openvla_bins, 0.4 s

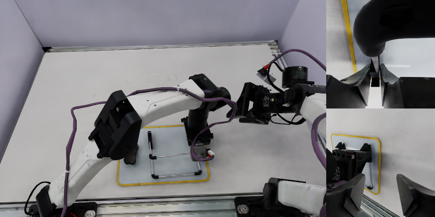R 234 24 702, -54 4 84, 82 26 51, 52. L 104 94 777, 3 72 70, -99 9 -6, 13. Camera 719, -2 -58 -82

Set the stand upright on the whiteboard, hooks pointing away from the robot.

128 128 128 128 128 128 160 129 128 128 127 129 129 136
